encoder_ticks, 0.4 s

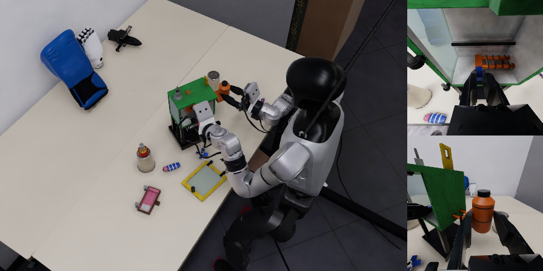R joints -38 -46 71 -29 35 -9 -79, 313 -87 155, 100 0 9, 0 -100 0, 38. L joints -34 12 -5 -33 -19 77 -5, 358 51 139, 81 -45 -39, -49 -87 -1, 10. Camera -96 729 1237, 29 -48 -83, -85 -52 0
1614,1519,2861,1716,2445,1945,1152,38,1661,2182,1994,1677,1831,2918,1989,10

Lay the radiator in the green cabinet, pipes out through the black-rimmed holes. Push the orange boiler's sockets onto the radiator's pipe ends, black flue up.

1614,1519,2861,1716,2445,1945,1152,0,1664,2169,1986,1669,1831,2924,1999,0
